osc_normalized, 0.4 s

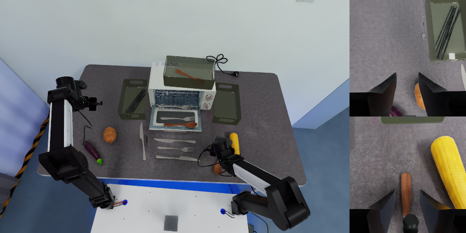R 279 -239 28, 62 -13 -77, -18 -98 1, 37. L 398 418 205, 47 -1 -88, 0 -100 0, 34. Camera -90 8 939, 52 0 -85, 4 -100 2

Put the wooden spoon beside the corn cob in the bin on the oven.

[-0.004, 0.001, -0.071, 0.000, 0.000, 0.000, 0.16, 0.000, 0.000, 0.000, 0.000, 0.000, 0.000, 0.19]
